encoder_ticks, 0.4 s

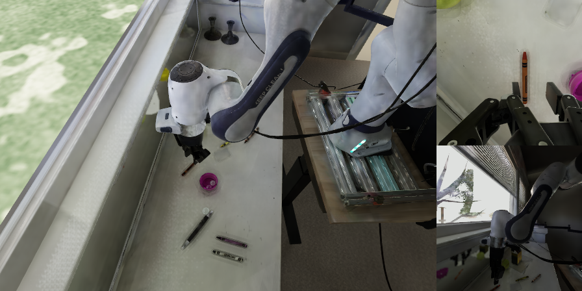R joints 1 23 7 -123 -2 150 -35, 585 88 63, 7 5 -100, -70 72 -2, 38. Camera 517 452 721, -3 -52 -85, -100 6 0
2058,2305,2127,651,2025,3754,1655,38

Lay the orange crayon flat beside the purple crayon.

2034,2313,2146,657,2046,3756,1605,38
